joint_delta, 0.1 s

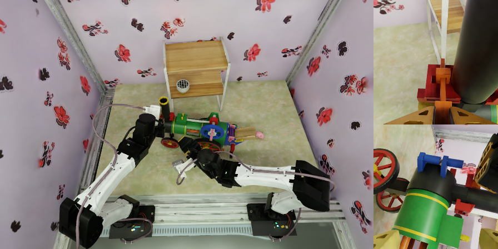R joints 67 84 46 21 26 -90, 239 70 204, 73 62 -28, 13 27 95, 60. L joints -28 65 51 -16 -13 -7, 347 179 237, 86 -16 -49, -19 -98 -1, 11. Camera -129 44 961, 53 1 -85, -1 -100 -2

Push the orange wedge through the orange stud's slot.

R500500500500500500501 L501502499509500500489
